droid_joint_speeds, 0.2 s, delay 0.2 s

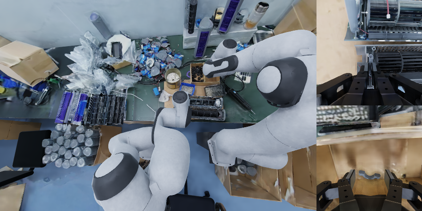R joints -17 23 22 -135 -7 159 61, 521 -189 43, 5 10 -99, -99 11 -3, 49. L joints 17 -28 -81 -165 -65 146 -45, 205 4 77, -3 -8 -100, -7 -99 8, 5. Camera 47 31 939, 22 18 -96, 4 -98 -17

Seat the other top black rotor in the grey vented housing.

[0.03, 0.05, -0.03, 0.01, -0.03, 0.05, 0.03, 0.42, 0.00, 0.00, 0.00, 0.00, 0.00, 0.00, 0.00, 0.77]
